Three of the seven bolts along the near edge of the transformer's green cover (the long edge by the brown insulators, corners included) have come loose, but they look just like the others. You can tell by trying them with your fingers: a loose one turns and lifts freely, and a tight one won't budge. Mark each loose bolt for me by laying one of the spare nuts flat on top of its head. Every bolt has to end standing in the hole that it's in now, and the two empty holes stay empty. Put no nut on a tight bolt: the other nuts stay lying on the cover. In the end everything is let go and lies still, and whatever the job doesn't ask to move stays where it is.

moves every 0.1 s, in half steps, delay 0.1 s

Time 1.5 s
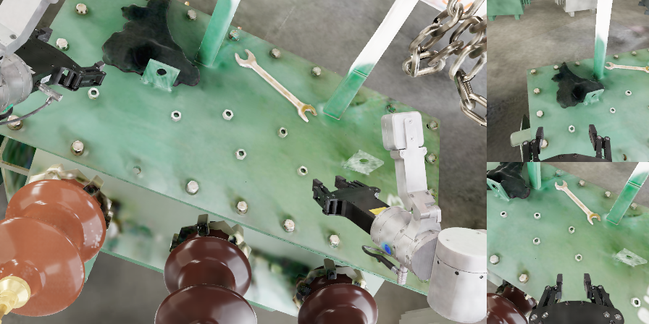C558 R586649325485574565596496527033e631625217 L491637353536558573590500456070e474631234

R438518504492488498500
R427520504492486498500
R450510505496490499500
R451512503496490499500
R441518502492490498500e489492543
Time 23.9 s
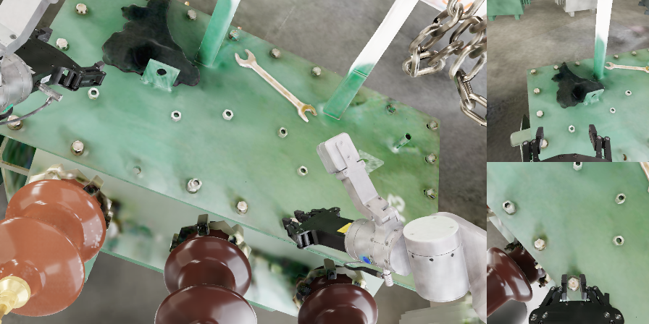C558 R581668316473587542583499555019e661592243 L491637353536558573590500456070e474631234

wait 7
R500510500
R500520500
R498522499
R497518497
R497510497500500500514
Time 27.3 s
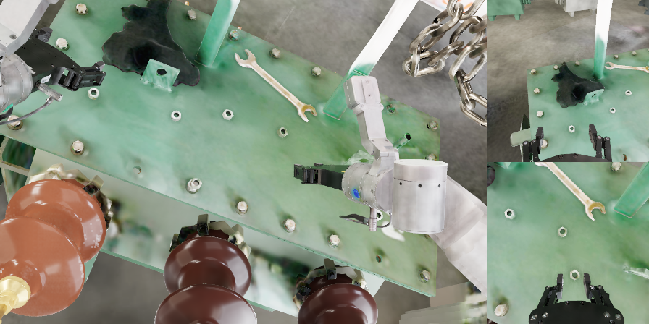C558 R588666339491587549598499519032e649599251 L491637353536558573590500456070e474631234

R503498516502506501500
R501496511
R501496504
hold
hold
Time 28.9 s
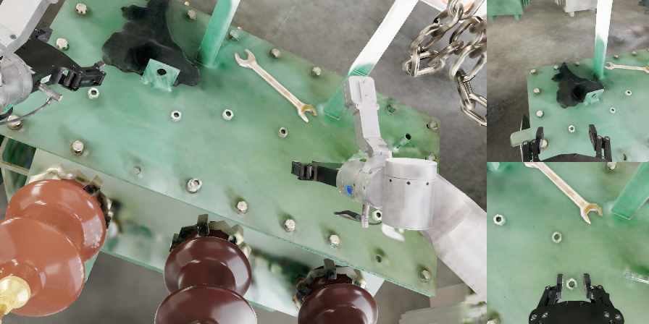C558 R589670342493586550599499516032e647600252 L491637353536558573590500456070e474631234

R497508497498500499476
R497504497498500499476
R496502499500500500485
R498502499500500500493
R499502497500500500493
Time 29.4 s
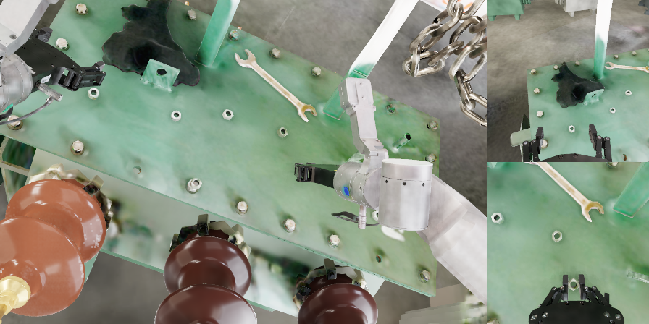C558 R589671341493587549599499515015e647601252 L491637353536558573590500456070e474631234

R499502497500500500493
R499486497
R498468499
R497474501
R499490502
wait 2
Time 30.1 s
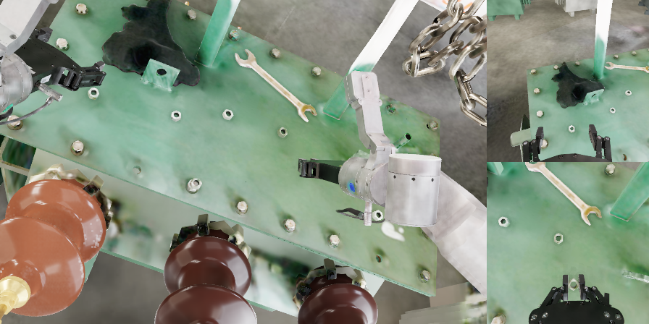C558 R588667341493586550599499515016e648600251 L491637353536558573590500456070e474631234

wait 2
R493496477499496502490
R485488453499492502490
R482492436498490499490
R480500429498492499490
R482504436500494500490
R483504440500492500490
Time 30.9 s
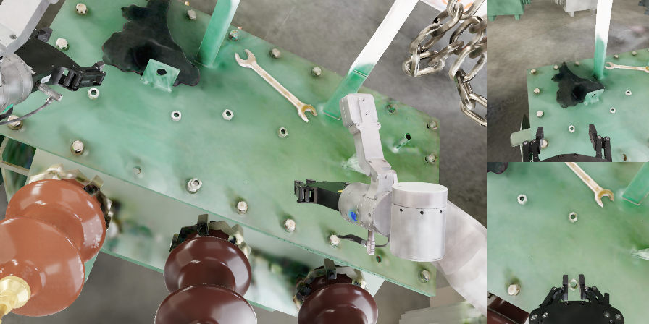C558 R585665330490587549598499521016e652600247 L491637353536558573590500456070e474631234

R486504445500492500490
R488504457500494500490e508510475
R492508466498492499490e505510478
R492510472498492499490
R497506484
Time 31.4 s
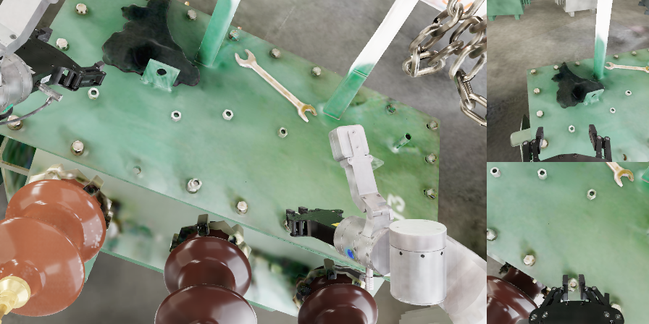C558 R581666318486587548596500528016e655602241 L491637353536558573590500456070e474631234

R500508494
R500512500
R502512501
R500508500
R498504499502498501517
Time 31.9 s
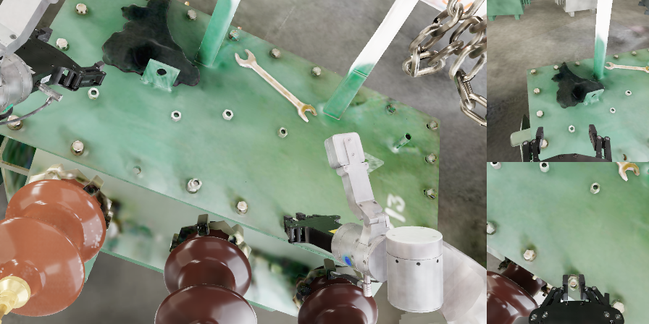C558 R581669316486587547596499529016e655602239 L491637353536558573590500456070e474631234

R498502499502498501517
R501502498500500500514
hold
hold
hold
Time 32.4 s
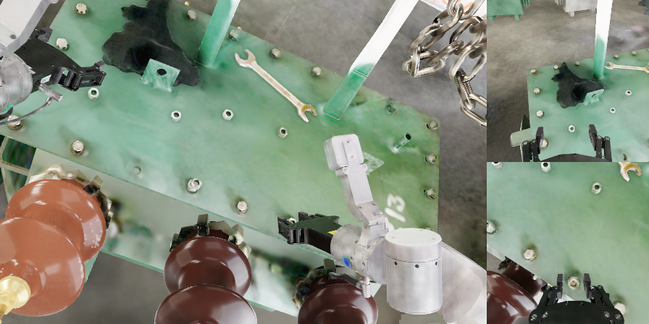C558 R581669316485587548595499530032e655602239 L491637353536558573590500456070e474631234

hold
R499484502
R499470502
R501476504
R501490504
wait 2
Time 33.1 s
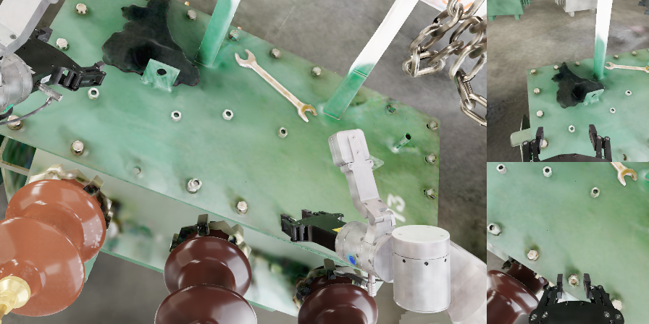C558 R581665316485587548595500530032e656601239 L491637353536558573590500456070e474631234

hold
R524498497
R547500492
R564502489
R559504487
R550504488
R536502492
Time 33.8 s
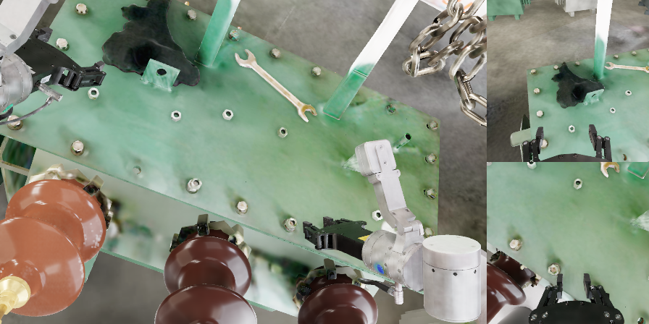C558 R591665314485587548595500530032e662597234 L491637353536558573590500456070e474631234

R529502494
R525500495
R523502495
R520502498
R518502497
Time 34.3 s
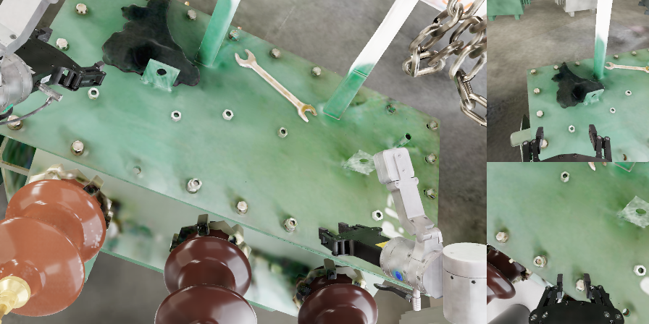C558 R598666312485587548595500530032e666593230 L491637353536558573590500456070e474631234

R518500497
R516500497
R515500498
R509502499
hold
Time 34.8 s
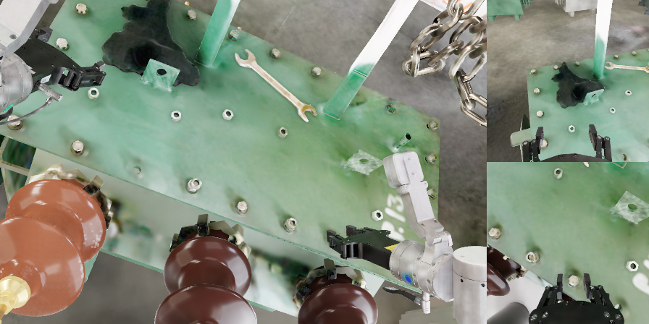C558 R601666312485587548595500530032e668591228 L491637353536558573590500456070e474631234

hold
hold
R500506500
R500512500
R501516498
R499516497
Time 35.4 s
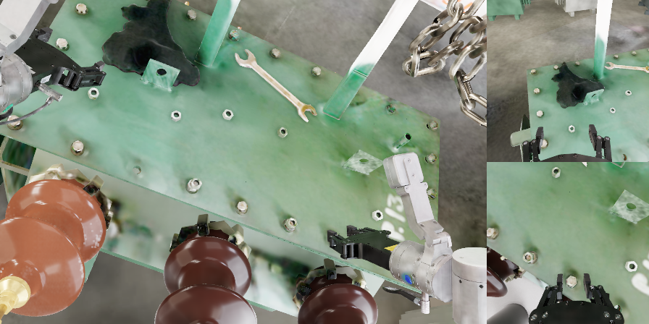C558 R602667312486586548595499530032e668591228 L491637353536558573590500456070e474631234

R498516499
R496516499
R496516499
R498514499
R498508499498500499478
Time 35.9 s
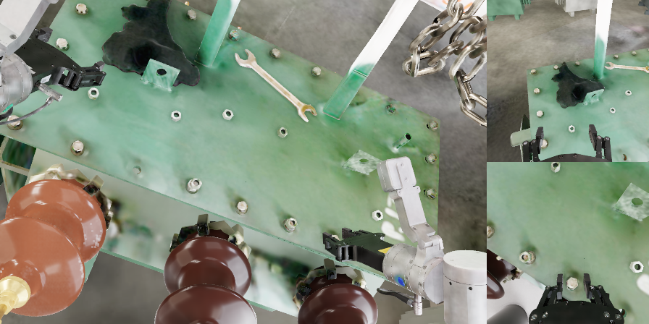C558 R601671312486587548595499530032e667593228 L491637353536558573590500456070e474631234

R499502497498500499478
R498500499499500502486
R502500501500500500491
R502496501500500500491
R500500500500500500491
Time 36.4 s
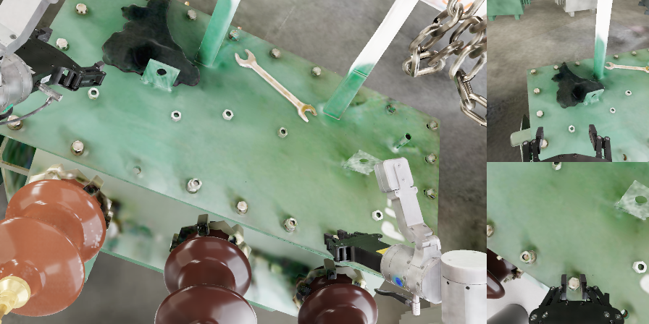C558 R601671312485587547595500530020e667593228 L491637353536558573590500456070e474631234

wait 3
R500500500500500500514
R500500500500500500513
R500500500500500500510
hold
hold
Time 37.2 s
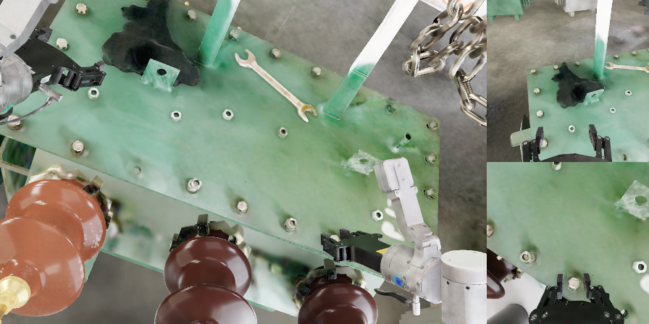C558 R601671312485587547595500530031e667593228 L491637353536558573590500456070e474631234

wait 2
R500486500
R502472501
R522470496
R542478492
R566490485
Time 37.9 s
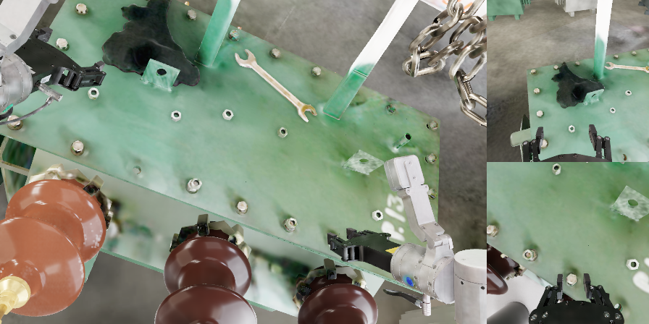C558 R603667311484587547595501530031e669590226 L491637353536558573590500456070e474631234

R574494484501502498500
R565498487
R562500484
R567500481
R576502480501504498500
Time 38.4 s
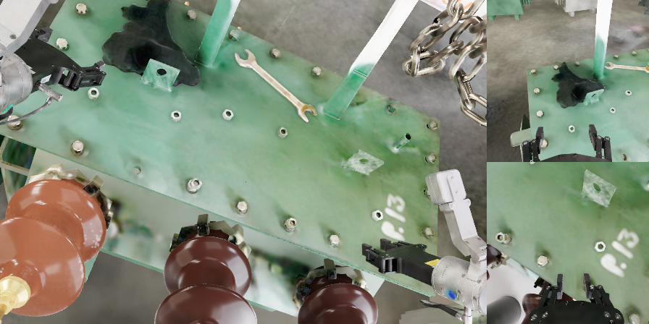C558 R618666307484587548595501530031e674581217 L491637353536558573590500456070e474631234

R576502480
R572504479
R564504482
R548504486
R537502489
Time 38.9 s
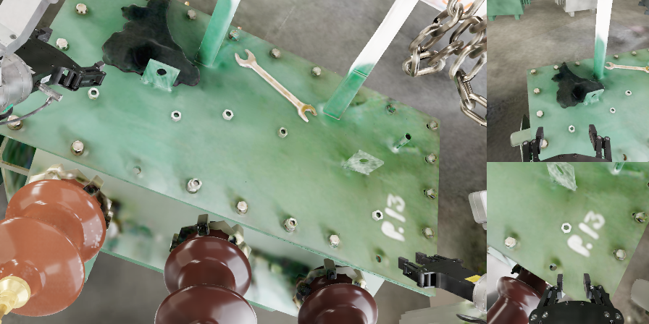C558 R634666303485586548596500529031e677572209 L491637353536558573590500456070e474631234

R533502489
R530502491
R523502493
R519502493
R516502495
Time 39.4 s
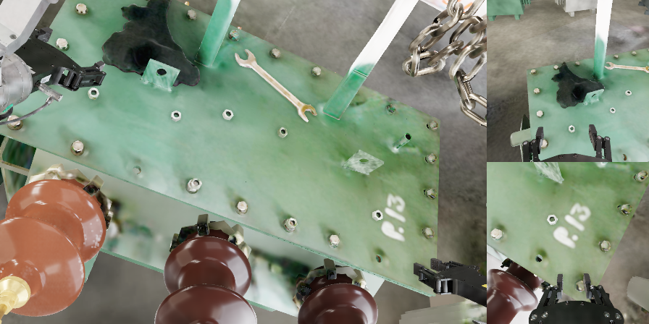C558 R641666301486586548596500528031e678568207 L491637353536558573590500456070e474631234

R516502495
R516502495
R514502494498502499500
R509502497
hold
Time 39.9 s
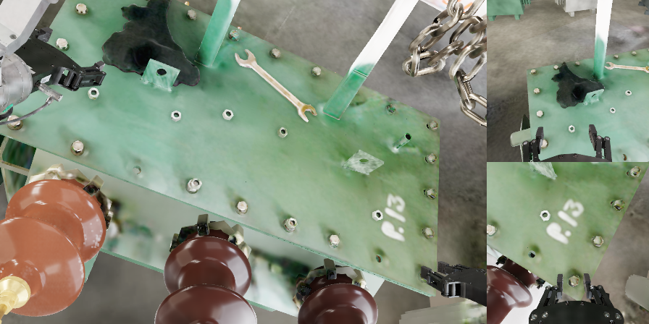C558 R644666300486587548596500528031e678567206 L491637353536558573590500456070e474631234

hold
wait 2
R500506500
R500512500
R498510499
R497512497
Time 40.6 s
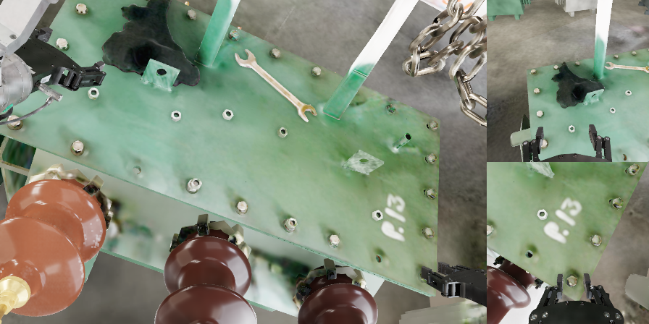C558 R645667300487587548596500527031e678567206 L491637353536558573590500456070e474631234

R498514499
R499512497
R498512499
R498514499
R496510499
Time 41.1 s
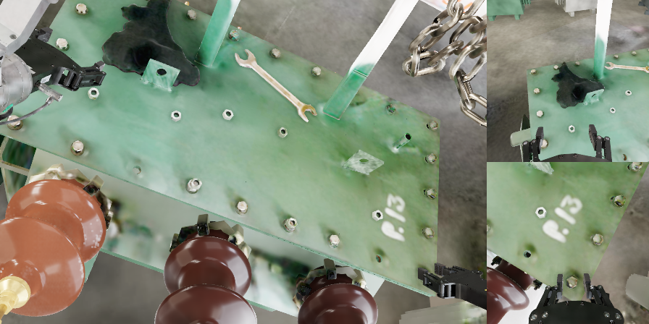C558 R645669300487587548596500527031e678569207 L491637353536558573590500456070e474631234

R499510497
R498510499
R499508497500500500478
R496504499502500501478
R499502497501500498486
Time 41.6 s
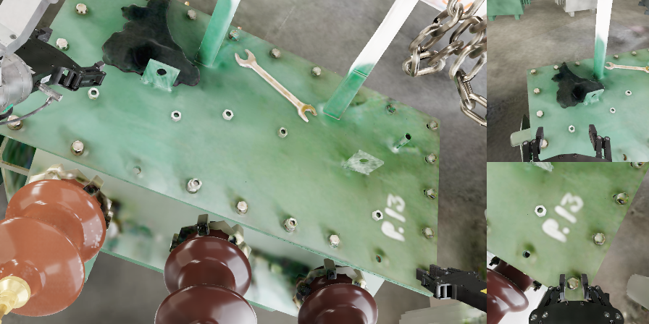C558 R645671300486587548596500527021e677570207 L491637353536558573590500456070e474631234

R501502498501500498492
R501498498500498500492
R499496497500498500492
R500500500
hold
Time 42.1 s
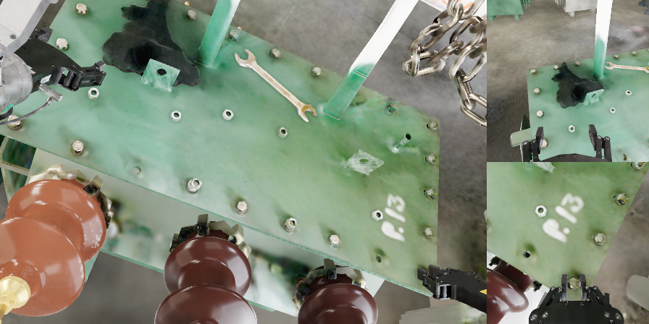C558 R645671300486586548596500527019e677570207 L491637353536558573590500456070e474631234

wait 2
R500500500500500500514 L504524487490504505462
R500500500500500500514 L508548473477506512462
R500486500500500500540 L513564466475508513473
R500472500500500500540 L515564465477508514492
R501472503502500501528 L509550471482506509500
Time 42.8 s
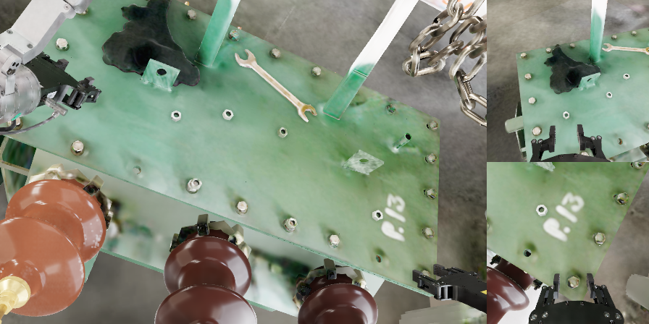C558 R645670300487587548596500528050e678569206 L493646348534570563588500452033e469630234

R503464497502500501510 L511546472485506508500
R503458490 L509552471482506509500e494498498
R504458493 L509550471482506509500
R504476495 L507526485492504506500
R504484487 L506518489494502505500
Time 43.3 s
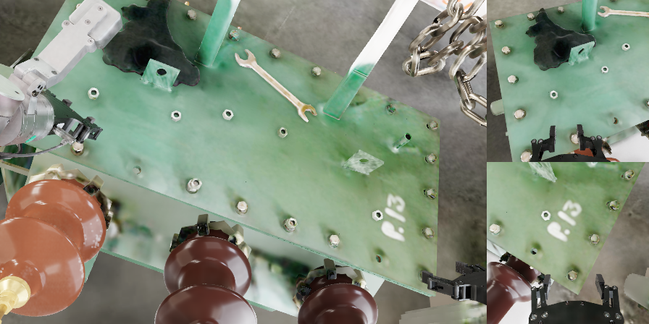C558 R645661298486586548596500528069e678563203 L495658341531580551586500448033e466628234

R505488477 L504522489492502504500
R508490475 L504524489491504503500
R507494477 L503518490492502504500
R503494482 L502512494494502505500
R503496484 L504510495
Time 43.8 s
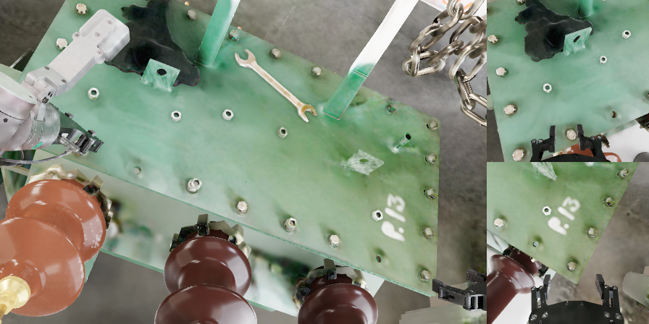C558 R647658294486586549596499528069e678558199 L496663339529584545585499447033e464627235

R502496486 L501510496497502503500
R502496486 L502510494495502503500
R502496486 L502510494
R502498488 L501506496497500501500
R500500492 L501504498
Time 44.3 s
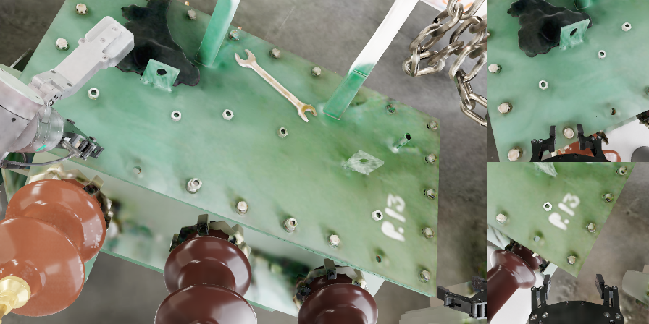C558 R648657291486586549596499528069e677555197 L496665337528586542584499446033e463627236

hold
hold
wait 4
L501506498
L501512498
L499512497
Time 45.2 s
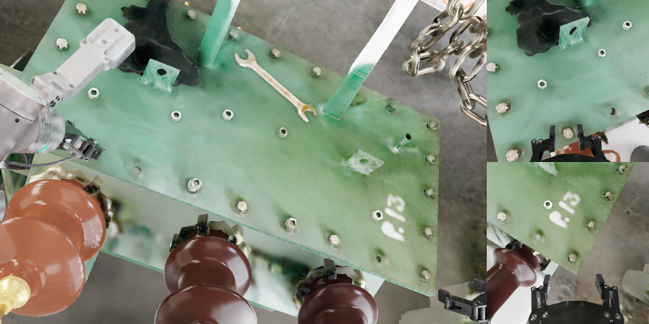C558 R648657291486586549596500528069e677555197 L497666337528586542584499446033e464627236

L499512496
L499514496
L499512496
L497512495
L497514497
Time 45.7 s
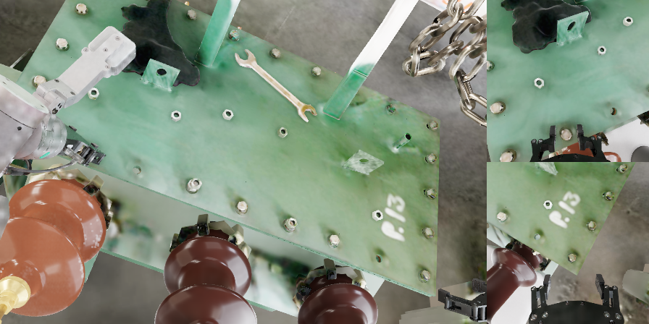C558 R648657291486586549596500528069e677555197 L497669337528586542584499445033e466628234

L497512497
L497510497
L496510499
L496508499499500502477
L496504499500500500477
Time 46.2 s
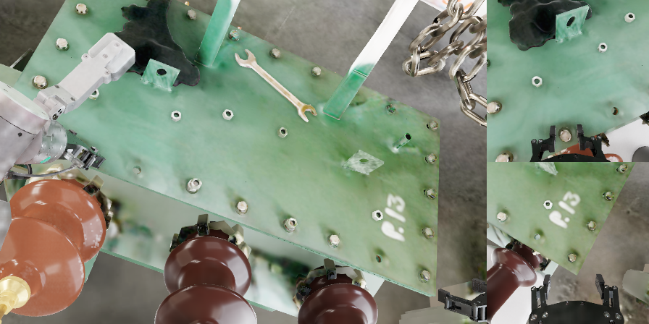C558 R648657291486586549596500528069e677555197 L497671336528586542584499445029e467629233

L498502499500500500485e509504497
L498502499500500500490e509504497
L498498499500498500490
L498494499500498500490
L498490499
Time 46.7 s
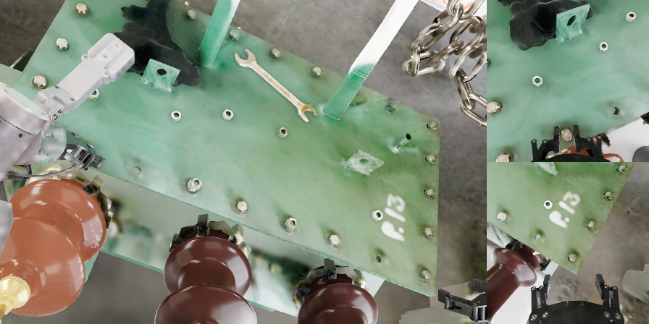C558 R648657291486586549596500528069e677555197 L497671336528587542584499446021e468629233

L498488499
L498488499
L498486499
L498486499
L498492499
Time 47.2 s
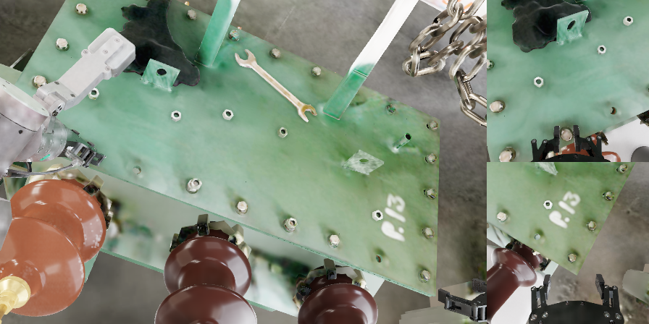C558 R648657291486586549596500528069e677555197 L497668336528586542584499446021e467629234

hold
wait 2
L498510499
L500520500
L498522499
L498516499
